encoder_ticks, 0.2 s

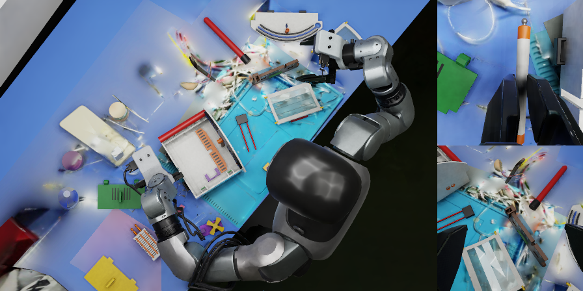R joints 10 -38 -66 -48 15 73 83, 175 -275 196, 72 35 -60, 41 -91 -4, 82. L joints -66 48 -42 13 -85 72 22, 335 124 49, 34 -19 -92, -45 -89 2, 9. Camera 130 154 1206, 10 -15 -98, -84 -55 0
2166,1614,1297,1498,2221,2878,2995,82,1292,2596,1573,2198,1078,2867,2303,9

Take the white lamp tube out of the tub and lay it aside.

2166,1614,1297,1498,2221,2878,2995,82,1295,2597,1562,2212,1106,2849,2275,0
